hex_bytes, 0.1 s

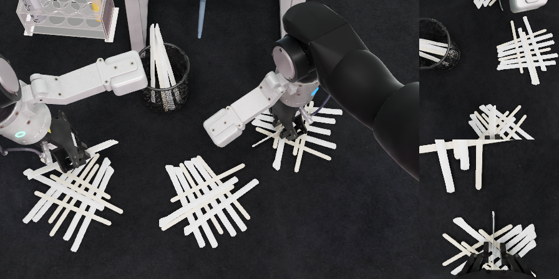R 138 840 365, 0 100 0, -53 0 85, 17. L -174 742 283, 25 96 9, 32 1 -95, 7. Camera 855, 2 93 38, 100 -2 0

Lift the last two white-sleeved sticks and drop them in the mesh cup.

7FC8028097FA80C7FCE18800800800800800800FFF
